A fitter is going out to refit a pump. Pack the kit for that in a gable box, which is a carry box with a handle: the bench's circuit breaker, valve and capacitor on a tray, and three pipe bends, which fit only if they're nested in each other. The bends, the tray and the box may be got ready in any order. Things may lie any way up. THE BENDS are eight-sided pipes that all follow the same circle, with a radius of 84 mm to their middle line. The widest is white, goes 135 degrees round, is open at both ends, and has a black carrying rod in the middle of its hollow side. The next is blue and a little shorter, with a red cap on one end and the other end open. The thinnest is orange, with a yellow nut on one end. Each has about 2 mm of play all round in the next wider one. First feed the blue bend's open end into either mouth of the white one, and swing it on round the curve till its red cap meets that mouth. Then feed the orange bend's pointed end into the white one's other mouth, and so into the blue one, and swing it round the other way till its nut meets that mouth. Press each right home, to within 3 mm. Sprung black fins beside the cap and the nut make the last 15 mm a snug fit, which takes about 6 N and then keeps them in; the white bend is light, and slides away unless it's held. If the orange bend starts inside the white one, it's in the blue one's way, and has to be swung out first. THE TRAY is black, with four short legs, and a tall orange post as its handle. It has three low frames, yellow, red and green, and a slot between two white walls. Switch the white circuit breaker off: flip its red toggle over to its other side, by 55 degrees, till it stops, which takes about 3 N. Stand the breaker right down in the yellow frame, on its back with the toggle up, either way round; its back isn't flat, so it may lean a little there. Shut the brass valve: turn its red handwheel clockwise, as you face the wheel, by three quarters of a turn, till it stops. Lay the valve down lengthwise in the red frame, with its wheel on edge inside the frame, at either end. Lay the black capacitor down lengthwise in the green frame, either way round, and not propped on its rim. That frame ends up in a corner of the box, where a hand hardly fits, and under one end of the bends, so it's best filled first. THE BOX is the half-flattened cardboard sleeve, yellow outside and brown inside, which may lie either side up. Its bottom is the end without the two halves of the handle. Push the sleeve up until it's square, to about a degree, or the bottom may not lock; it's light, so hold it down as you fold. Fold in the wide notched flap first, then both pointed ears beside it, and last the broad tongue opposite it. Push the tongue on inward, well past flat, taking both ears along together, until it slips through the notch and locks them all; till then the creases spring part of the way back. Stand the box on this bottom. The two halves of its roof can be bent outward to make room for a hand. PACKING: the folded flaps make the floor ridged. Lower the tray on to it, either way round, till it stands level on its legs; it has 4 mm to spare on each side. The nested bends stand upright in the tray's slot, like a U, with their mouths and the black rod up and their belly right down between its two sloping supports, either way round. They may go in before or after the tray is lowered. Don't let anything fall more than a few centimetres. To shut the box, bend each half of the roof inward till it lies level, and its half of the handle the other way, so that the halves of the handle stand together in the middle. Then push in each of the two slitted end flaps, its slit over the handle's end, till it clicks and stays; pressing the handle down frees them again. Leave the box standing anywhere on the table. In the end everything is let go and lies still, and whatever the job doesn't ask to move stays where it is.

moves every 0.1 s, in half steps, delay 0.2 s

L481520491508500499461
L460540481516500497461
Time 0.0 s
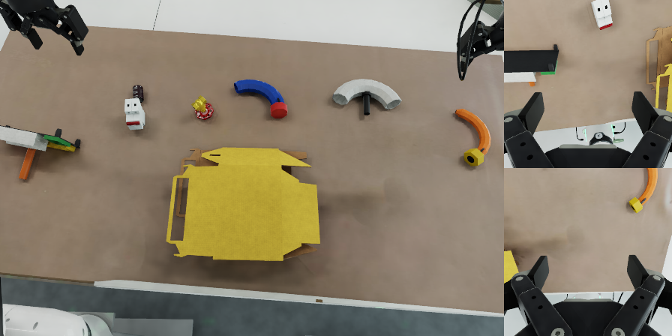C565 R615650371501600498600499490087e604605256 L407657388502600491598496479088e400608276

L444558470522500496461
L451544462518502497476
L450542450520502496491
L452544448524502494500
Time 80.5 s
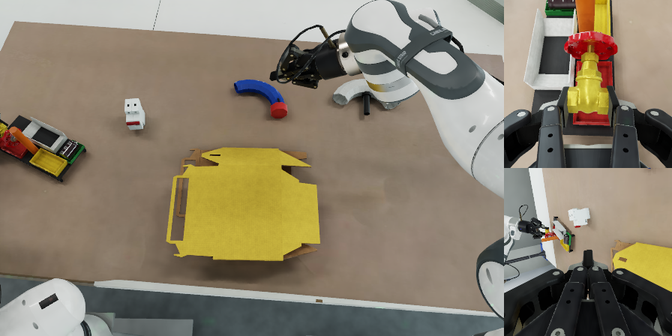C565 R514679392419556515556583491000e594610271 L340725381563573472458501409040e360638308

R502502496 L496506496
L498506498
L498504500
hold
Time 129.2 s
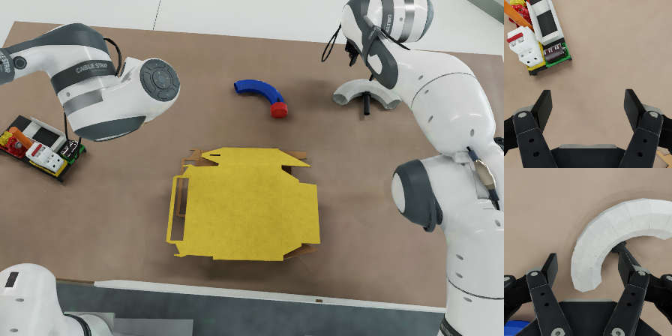C565 R583723431499600500569500428070e590649311 L421696371449581529571521567074e370612274

L555486538486512497500
L565488541486514495500
L547488539490512497500
L549486540490512499500
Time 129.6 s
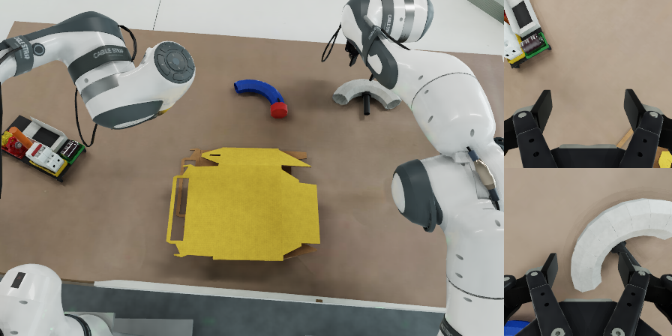C565 R583723431499600500569500428070e590649311 L435696375457587526578521559074e379611278

L553488540488514497500
L561490543488516495500e589494507
L541488539492512499500e576494502
L543488539492512499500
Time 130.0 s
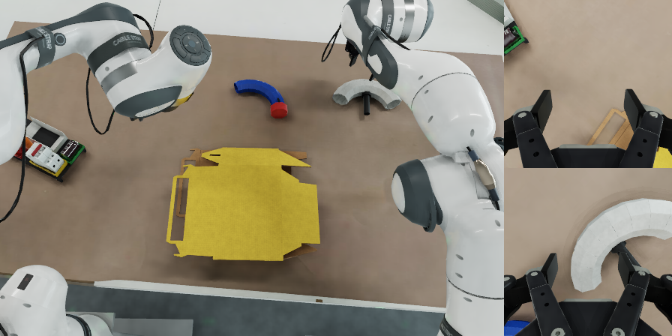C565 R583723431499600500569500428070e590649311 L447696379464590523583520551074e389610280

L541490535490512499500
L527490534492510501500
L535488533492512501500
L526496522492510499500
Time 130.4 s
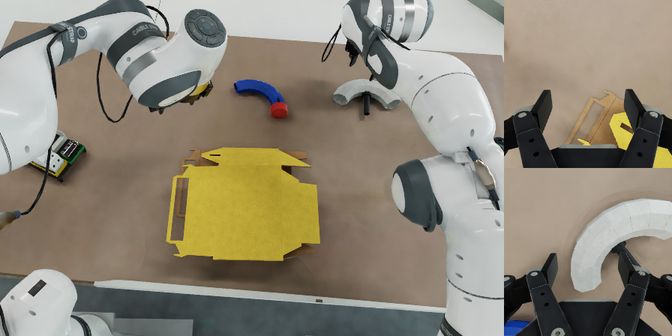C565 R583723431499600500569500428070e590649311 L458696383470593522588518544074e400609281

L532512522486514495500
L540530527479518494500
L553542534475520492500
L541550533475518492500
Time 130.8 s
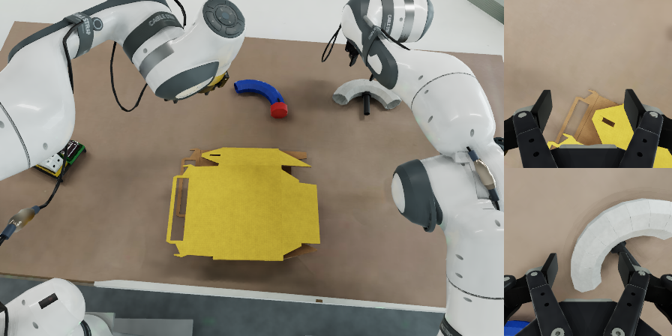C565 R583723431499600499569500428070e590649311 L467690386472593526590516540074e405610283

L545566535475518490500
L547576539475520492500
L555578542475522492500
L541572535480518496500
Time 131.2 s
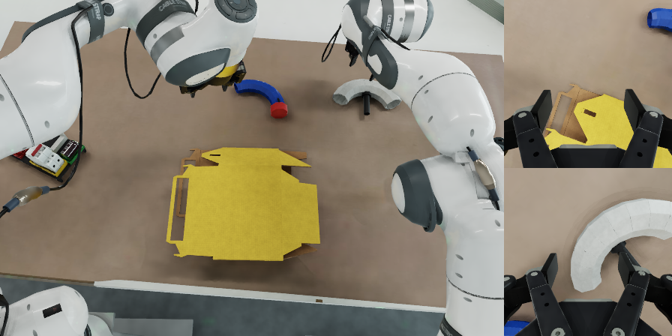C565 R583723431500600499569500428070e590649311 L478690389480595523594512531074e404615293

L539584533480518496500e509568590
L537596535480520496500e511568585
L537600535482520495500
L537610533483520493500
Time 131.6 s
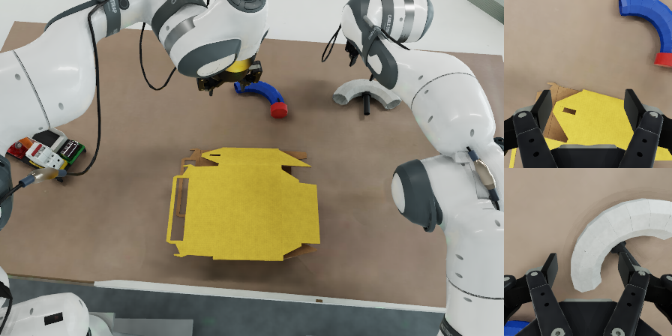C565 R583723431500600499569500428070e590649311 L489694393488597519597508522074e405621303

L528612530486520495500
L518612529486518495500
L506596526488512499500
L500588522488512499500
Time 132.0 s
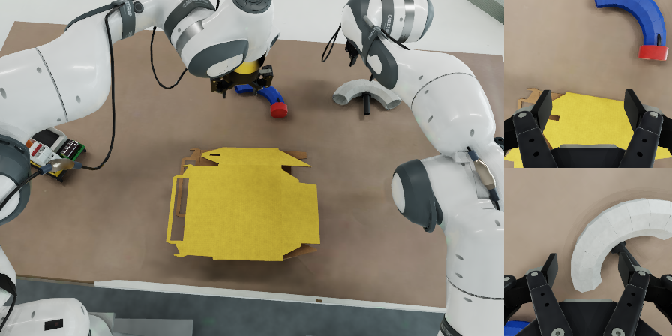C565 R583723431500600499569500428070e590649311 L496702395494599516599504513074e407626309

L498582520490510501500
L495580518492510501500
L495580516492510503500
L493580517492510503500
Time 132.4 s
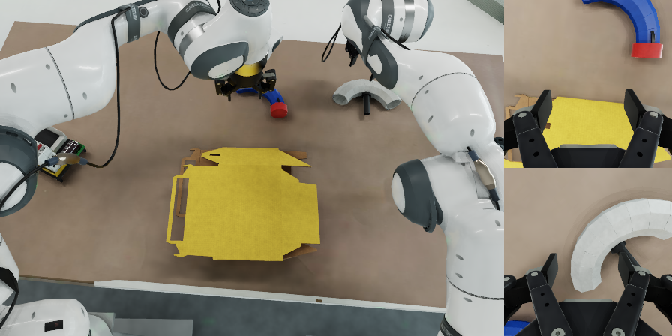C565 R583723431499600499569500428070e590649311 L499707396498599514600501509074e407630313

L491574515492508505500
L491574515492508503500
L491574515492508503500
L491578515492508503500
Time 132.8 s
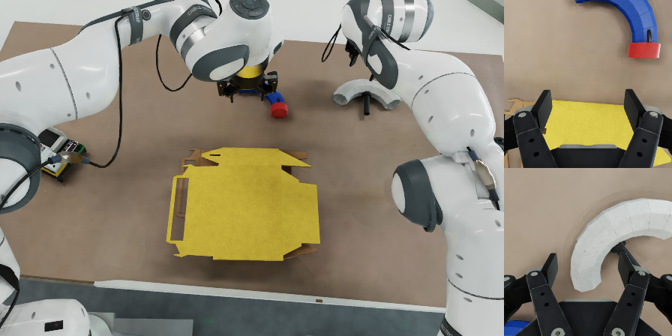C565 R583723431499600499569500428070e590649311 L501709397500599513600499507074e407631314

L489574515492508505500
L487570513492506505500
L485566511492506505500
L485562511492504505500
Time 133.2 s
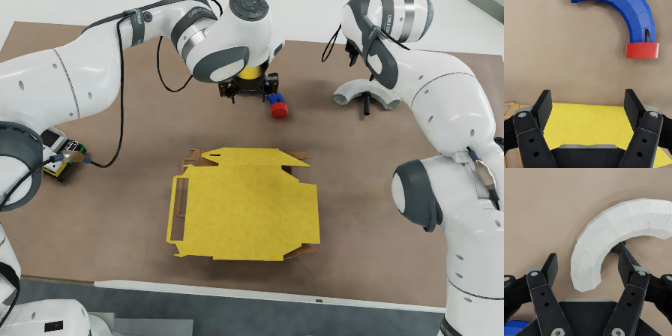C565 R583723431499600499569500428070e590649311 L502711397501599513600498505074e407632315

L483562511492504505500
L483562511492504505500
L483562511492504505500
L483564509492504505500
L483564509492504505500
L486560507492504505500
L488552505492504505500
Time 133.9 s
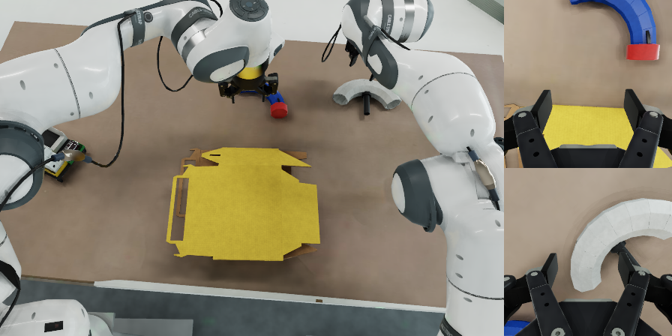C565 R583723431499600499569500428070e590649311 L501712398501599513600499504074e407633316

L490546505494504504500
L490544503494504504500
L488544503494504504500
L488546503492502505500
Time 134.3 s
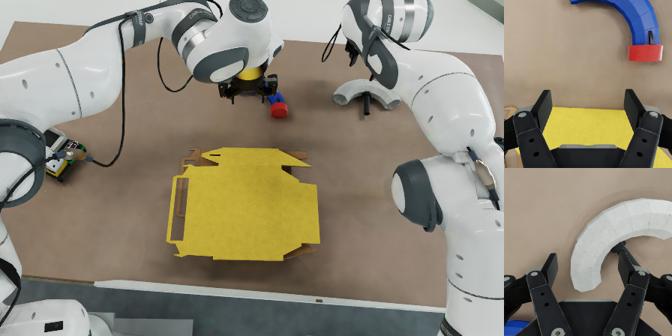C565 R583723431499600499569500428070e590649311 L501713399501599513600499504074e407634317

L486546503492502505500
L486546503492502505500
L486546501492502505500
L486548501492502505500
L486548501492502505500
L486548501492502505500
L486548501492502505500
L488548501492502505500
L490542501494502502500
L496530498
L496516500
L496508500
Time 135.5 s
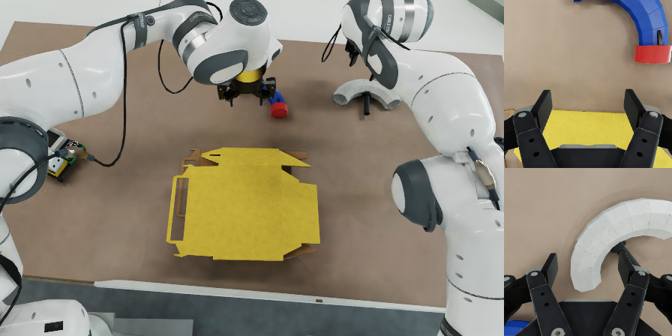C565 R583723431499600499569500428070e590649311 L500717399500599511600500503074e407635318

L496506500
L496506500
L496506500
L498506500
L498506500
L498508500
L496508500
L496508498
L496508498
R481506483 L523514506
R459514465 L549522514
R451522458500498500500 L574530520
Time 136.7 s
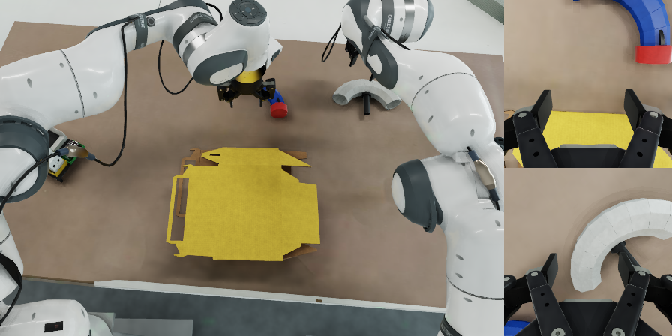C565 R583723430499600499569500428070e590648311 L500718399500599510600500503074e408637319

R450526454 L586536524
R465530461 L588540525
R480534469 L584542528494496500500
R492540481 L566544527494496500500
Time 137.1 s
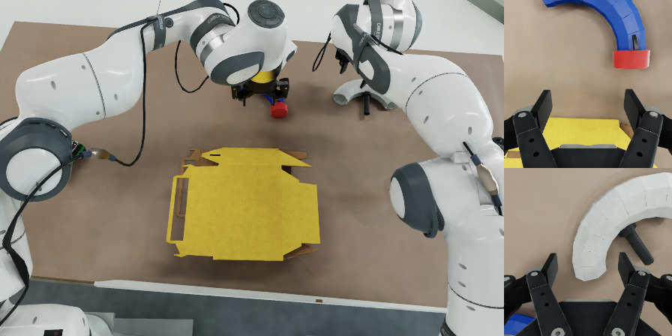C565 R576727426499600499571500430070e587644308 L510720401500599512600500502074e415642321

R497544488502506498500 L552544528
R500544496502506498500 L534546525
R500544500502506498500 L522546522
R498538502 L511548519
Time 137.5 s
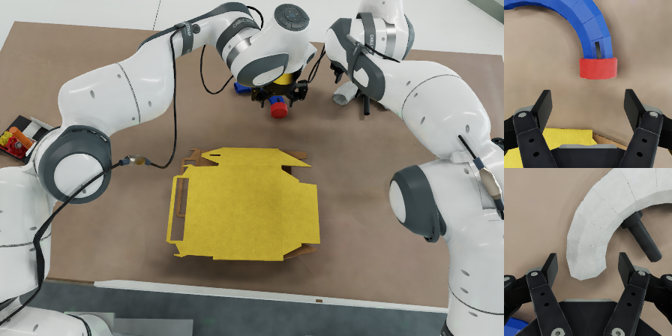C565 R574733422499600499571500430070e586641306 L521725404499599510600500503074e427652323

R496532506 L505546516
R495524508 L501534512
R493516513 L499530512
R493510513 L499526510
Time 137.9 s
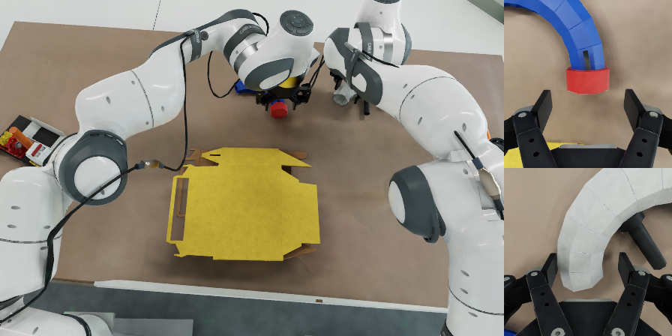C565 R575738421499600498571499430070e585641306 L524732405499600509600500503074e431657324

R493508515 L499524510
R493508515 L501526510
R493508515 L503520510
R493508515 L503522510
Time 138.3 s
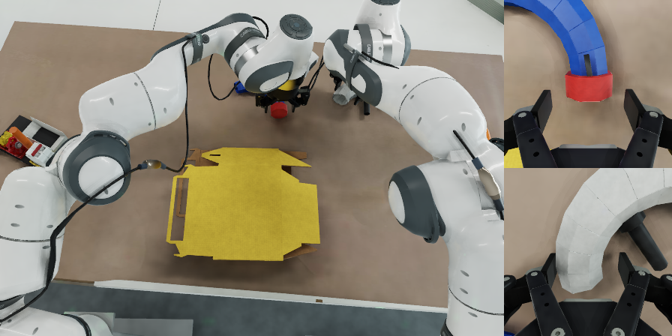C565 R575738421499600498571499430070e585641306 L523735406499600509600501504074e431659325

R493508515 L503522510
R495508512 L503522510
R497508510 L503518510
R499504510 L501512508
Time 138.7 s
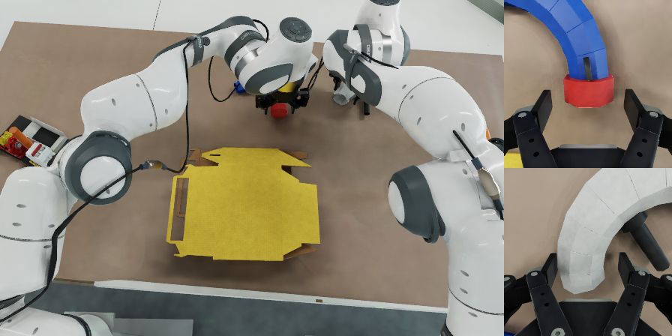C565 R574738421499600499571500429070e585641306 L523737406499600509600501503074e431660325

R499502508 L501508508e504500498
R499500508 L501506508
R499498508 L500506506
R501498508
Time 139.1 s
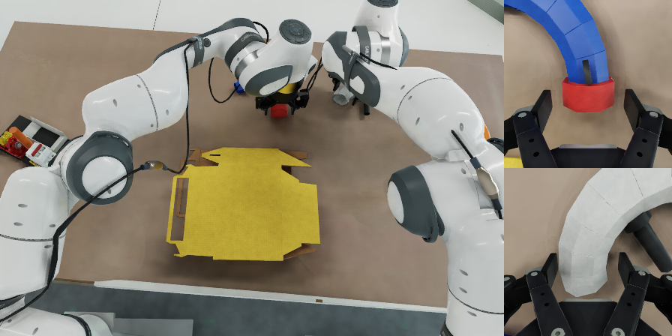C565 R574740421499600499570500428070e585642306 L524739407499600509600501503074e432661325

R501498508
R501498508
R501498508 L500496498
R501500508 L500496496
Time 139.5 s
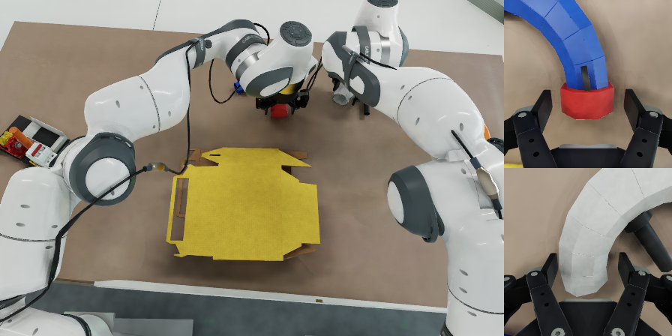C565 R574740421499600499570500428070e585642306 L524740407499599510600501503074e432661325

R501500508 L500496496
R502502506 L500496496
R502502504 L500498496
L498498496
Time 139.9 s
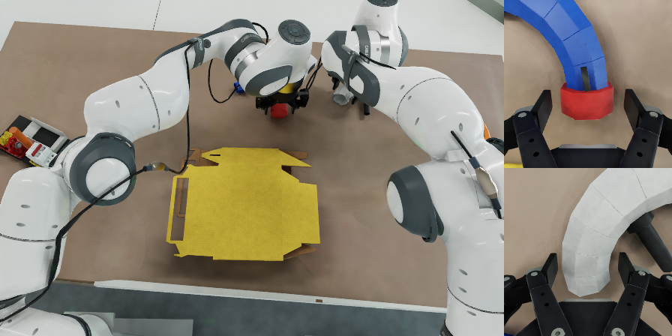C565 R574739422499600500570500428070e585642306 L524740407499600509600500503074e432661325

L498498496
L498498496
L498498496
L498496496
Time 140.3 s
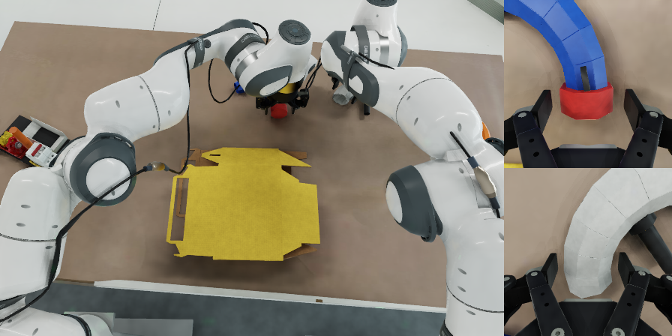C565 R573739423499600500570500428070e585643307 L524740407499600509600500503074e432661325

R502498498 L498496498
R502498496 L498496498
R502498496 L498498498
R500500496 L498498498
R500500496 L498498498
R500500496 L498498498
R500500496 L498498498
R500500496498500500460 L498498498502500502460
R500500496498500500460 L498498498502500502460
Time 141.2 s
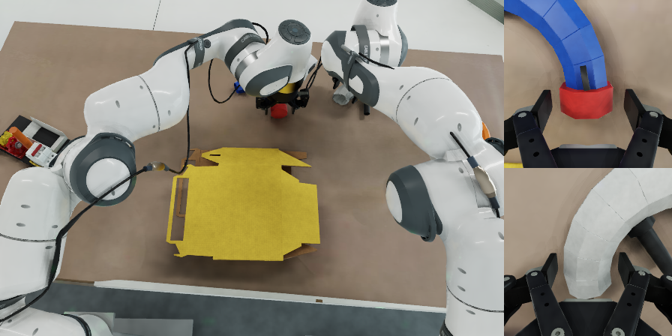C565 R574739423500600500570500428070e585643307 L524740407500600509600500503074e432661325

R498498498498500500460 L498498498500500502460
R498498498500500500460 L498500498500500500460
R498498500500500500460 L498500498500500500460
R500498500500500500460 L498500498500500500460
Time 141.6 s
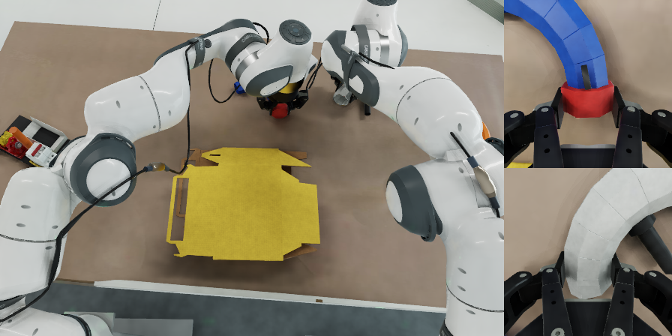C565 R574740422500600499570499428049e585643307 L524739407499600510600500503048e433661325

R500498500500500500460 L498500498500500500460
hold
hold
hold
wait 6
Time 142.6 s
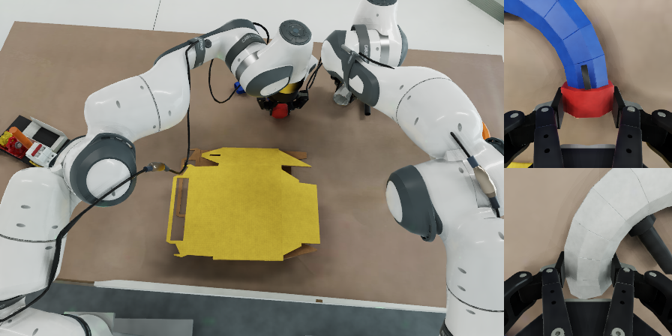C565 R574739422500600499570499428049e585643307 L524739407499600510600500503048e433661325

hold
hold
hold
hold
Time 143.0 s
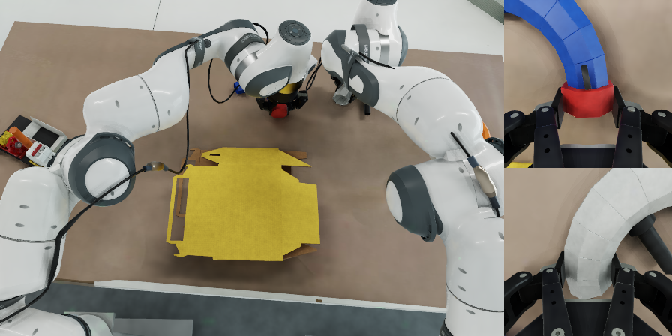C565 R574739422500600499570499428049e585643307 L524739407499600510600501503048e432660325

R498470500 L500470498
R498438500 L500440498
R494412498502502506490 L496412496500502498490
R490396495503506510490 L492396495498504496490
R481402489506516522490 L485400491497514484490
R471414484506524532490 L479412488494522472490
